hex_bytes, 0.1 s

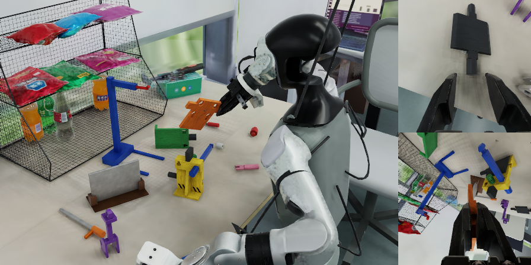R 49 500 1013, -70 72 1, 38 38 -84, 8. L -101 691 591, -67 71 22, 29 -2 96, 37. Camera 710, 0 49 87, 100 0 0

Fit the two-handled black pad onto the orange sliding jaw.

800800800800800800FFF7FD802824800800800905
